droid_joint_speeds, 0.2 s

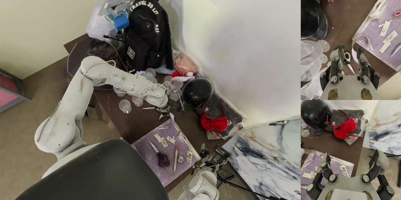R joints -89 -74 90 -127 -74 1 64, 457 -242 175, 81 12 -57, 16 -99 1, 120. L joints -2 -53 18 -93 9 -6 -41, 451 81 98, 19 -39 -90, -89 -45 0, 35. Camera 206 0 997, 22 24 -95, 74 -67 0

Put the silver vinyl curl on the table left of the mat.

[0.00, 0.00, 0.00, 0.00, 0.00, 0.00, 0.00, 0.00, 0.01, -0.01, 0.01, -0.01, 0.03, 0.03, 0.01, 0.76]
